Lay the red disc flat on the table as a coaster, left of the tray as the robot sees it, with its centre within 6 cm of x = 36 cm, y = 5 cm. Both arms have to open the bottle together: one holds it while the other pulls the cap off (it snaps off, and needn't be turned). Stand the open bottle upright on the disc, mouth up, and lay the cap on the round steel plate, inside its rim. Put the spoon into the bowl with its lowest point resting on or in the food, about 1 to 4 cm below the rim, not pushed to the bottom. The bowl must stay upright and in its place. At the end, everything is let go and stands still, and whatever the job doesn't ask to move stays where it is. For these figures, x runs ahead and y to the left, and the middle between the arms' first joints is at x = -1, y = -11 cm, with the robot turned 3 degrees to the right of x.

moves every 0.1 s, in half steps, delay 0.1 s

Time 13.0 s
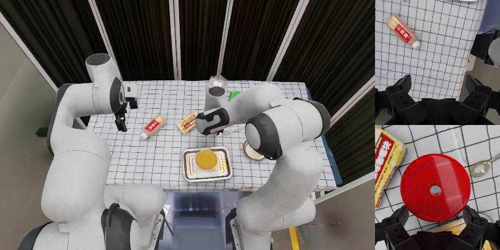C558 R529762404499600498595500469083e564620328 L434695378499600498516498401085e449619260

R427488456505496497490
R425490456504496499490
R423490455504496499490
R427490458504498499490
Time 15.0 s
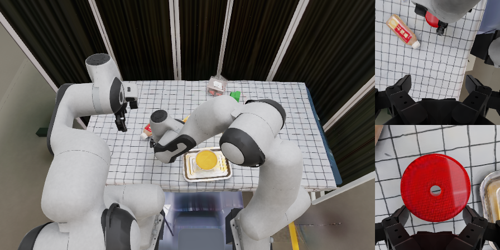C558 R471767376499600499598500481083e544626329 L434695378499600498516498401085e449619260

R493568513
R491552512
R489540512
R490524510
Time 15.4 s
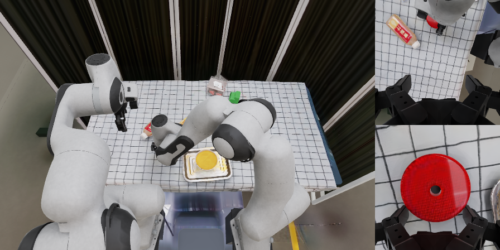C558 R471776376500600497598499481083e540631334 L434695378499600498516498401085e449619260

R492514511
R492506511506500499514
R494504509506500499500
R494504509
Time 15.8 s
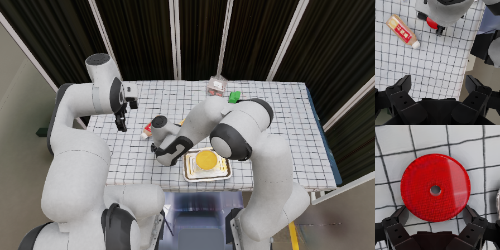C558 R470778376500600498598499481084e539633335 L434695378499600498516498401085e449619260

R497504505
R497504504
R500504502
hold
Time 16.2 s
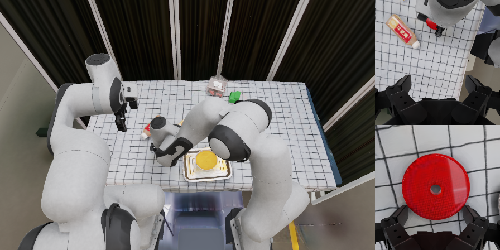C558 R470778377500600500598500481085e538633335 L434695378499600498516498401085e449619260

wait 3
R498492491
R497486483
R497464483
R499446484
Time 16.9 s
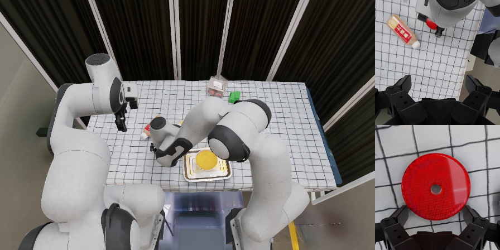C558 R469779377500600500598500481085e538633335 L434695378499600498516498401085e449619260

R502434488
R509430488
R515434485
R520442482
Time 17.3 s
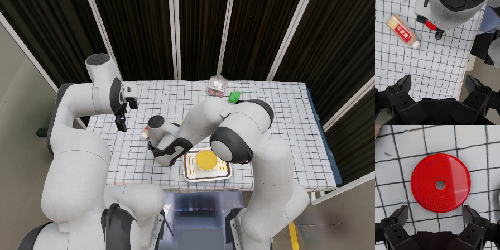C558 R467773377499600502598501481085e539631332 L434695378499600498516498401085e449619260

R523452480
R523458478495500497500
R525462479495500497500
R525464479495498497500
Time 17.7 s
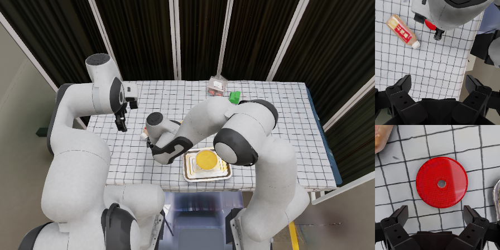C558 R466768378499600502598501480085e541628330 L434695378499600498516498401085e449619260

R525464479495498497500
R525468479494498499500
R525474479494498499500
R525478477495498497500
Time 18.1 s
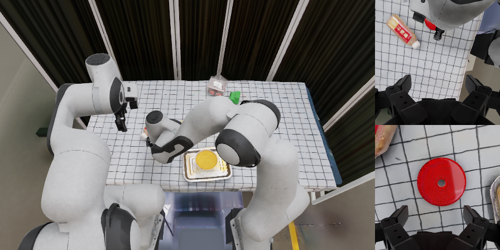C558 R466765378499600503598502479085e542627329 L434695378499600498516498401085e449619260

R525482477495496497500
R523484476495496497500
R520484482
R515488489
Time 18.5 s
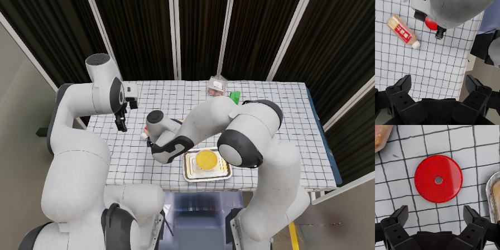C558 R468764376500600501598500480085e543626328 L434695378499600498516498401085e449619260

R509492496
hold
hold
R496504501
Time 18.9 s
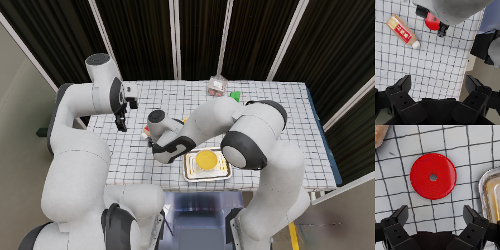C558 R470762375500600500598500481085e545624326 L434695378499600498516498401085e449619260

R496504501
R496504501
R496504501
R496504501
R496504501
R496504501
R496504501
R530506535498516500500e506502509
R626508610498552498500e531496517
R766508692499598496500e567488522
R747504670501586496500e563488519
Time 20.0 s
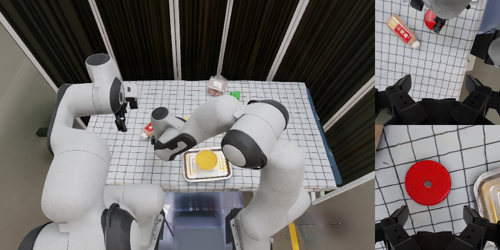C558 R477763382500600499595499469085e546624327 L434695378499600498516498401085e449619260

R678498609503558496500e548488506
R733486598504580499500e563478493
R812474590506612501500e578470479
R775472572506596501500e570472478
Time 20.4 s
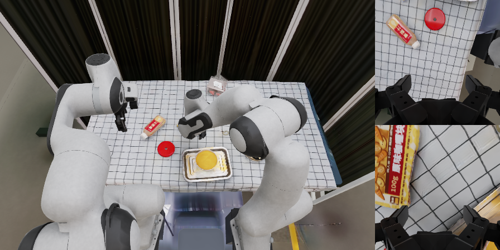C558 R514765405502600497574496432085e555624332 L434695378499600498516498401085e449619260

R695474543508564502500e552476476
R688474519508566502500e551478472
R649478502507560504500e537480471
R615482497508548502500e528482475
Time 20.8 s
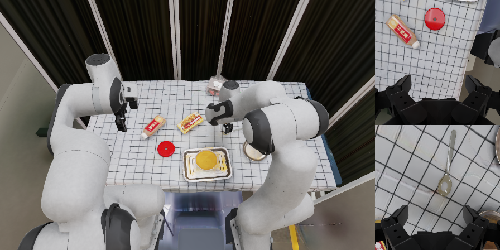C558 R551763414501600497541497409085e564622331 L434695378499600498516498401085e449619260

R572484497506528501500
R522486494506514501500
R495488495506506501500
R491488496506504499500
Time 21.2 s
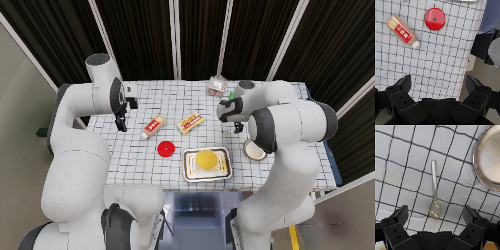C558 R564762414500600497527497404085e567621330 L434695378499600498516498401085e449619260

R493488494506504499500
R495488495
R501492496
R505494497
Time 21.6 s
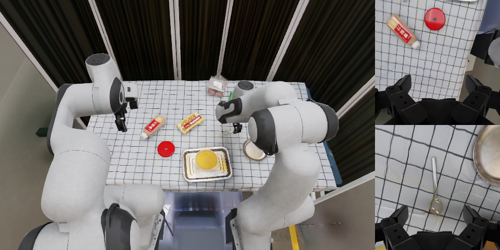C558 R562761414500600499525499403085e567620329 L434695378499600498516498401085e449619260

R508498500
R508502502
R505502503
R502504502
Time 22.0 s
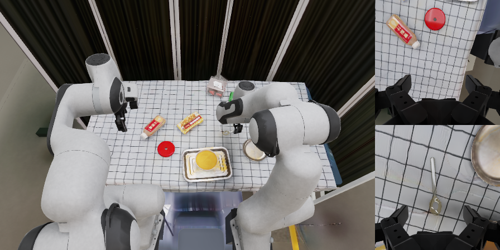C558 R563761413500600500524500403085e568619327 L434695378499600498516498401085e449619260

R502504502
R500504502
R502504502
R502504502
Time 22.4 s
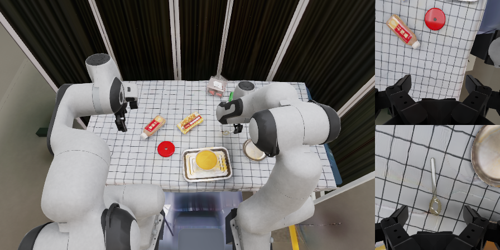C558 R563761413500600500525500403085e567619327 L434695378499600498516498401085e449619260

R502504502
R500504502
R500504502
R500504502
R500502502
R509526506500498500460
R516550510500494500460
R522566511500492500460
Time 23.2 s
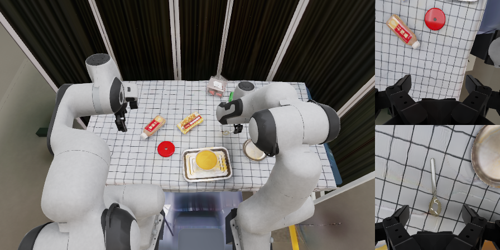C558 R563762413500600500525500403077e567620329 L434695378499600498516498401085e449619260

R524576511498490502460
R520564512498492502469
R509550514499496504478
R501536516501498504487
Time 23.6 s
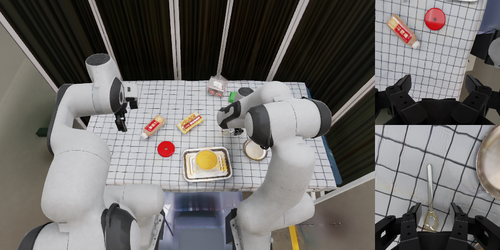C558 R567771413502600500528499404041e567624335 L434695378499600498516498401085e449619260

R495528515
R493516515
R493510513501498506500
R493504513499498506500
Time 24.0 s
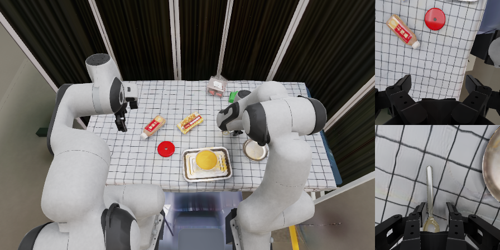C558 R567776413502600500528499404032e566626338 L434695378499600498516498401085e449619260

R496500511
R496500511499498506468
R494500509499498506468
R496500507499498504472
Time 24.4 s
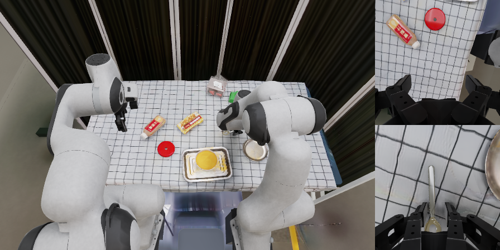C558 R567776414502600500529500404024e566627339 L434695378499600498516498401085e449619260

R497502504500498502481
R498500500498500502490
R498502498498500502493
R498502498498500500493
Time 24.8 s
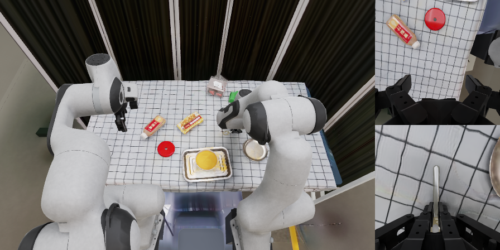C558 R567776415500600501529500404007e567627339 L434695378499600498516498401085e449619260

R498502498498500500493
hold
hold
hold
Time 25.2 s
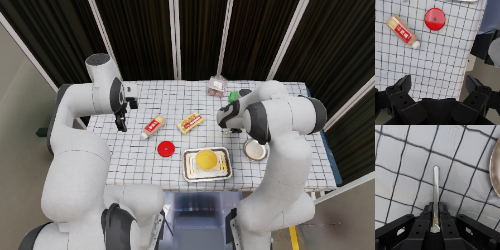C558 R567776415500600500529500404007e567627339 L434695378499600498516498401085e449619260

hold
R498492498
R498480498
R498454498
R500426498
R500398498
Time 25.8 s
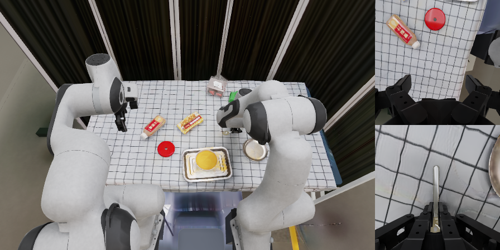C558 R566775415500600498529499404007e567626338 L434695378499600498516498401085e449619260

R504378499
R507398495
R508428491
R509458488
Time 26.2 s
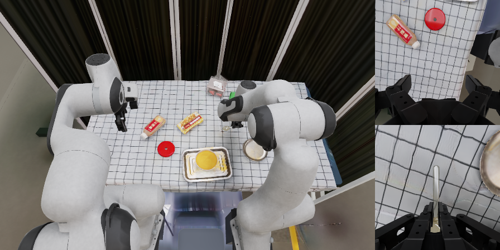C558 R565763416499600498530499405007e568622332 L434695378499600498516498401085e449619260

R509478486
R510486484
R509486486
R507484487
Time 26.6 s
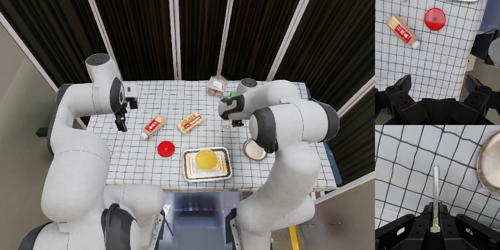C558 R566761416499600498530499405007e568621330 L434695378499600498516498401085e449619260

R504484491
R501488494
R500494498
hold
